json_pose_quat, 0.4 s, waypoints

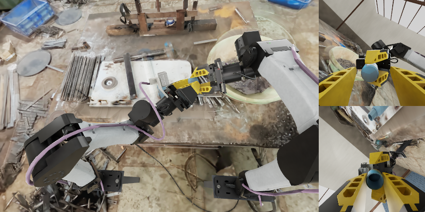R 311 -101 284, -3 95 -31, -67 -25 -70, 31. L 302 -89 287, 59 -75 29, -66 -25 71, 69. Camera 14 -36 700, 44 11 -89, 5 -99 -9
{"right": {"position": [0.311, -0.101, 0.284], "rotation": [0.542, -0.759, 0.282, 0.223], "gripper": 0.031}, "left": {"position": [0.302, -0.089, 0.287], "rotation": [0.612, 0.595, -0.020, 0.520], "gripper": 0.069}}

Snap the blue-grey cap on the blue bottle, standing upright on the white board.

{"right": {"rotation": [0.543, -0.760, 0.279, 0.223], "gripper": 0.000}, "left": {"position": [0.306, -0.093, 0.284], "rotation": [0.609, 0.602, -0.021, 0.516], "gripper": 0.070}}
